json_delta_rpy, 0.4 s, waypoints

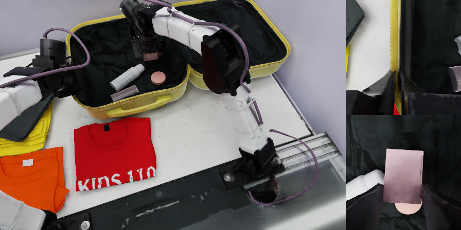R 494 -111 102, 55 -7 -83, -8 -100 3, 52. L 402 172 118, 66 1 -75, 1 -100 -1, 9. Camera -117 -8 719, 47 -15 -87, -31 -95 -1

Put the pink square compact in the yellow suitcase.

{"right": {"position": {"x": 70.2, "y": 5.6, "z": -7.0}, "rotation": {"roll": 0.8, "pitch": -5.7, "yaw": 5.3}, "grip": 0.36}, "left": {"position": {"x": 0.0, "y": -2.9, "z": 0.2}, "rotation": {"roll": -0.4, "pitch": 0.0, "yaw": -0.6}, "grip": 0.00}}
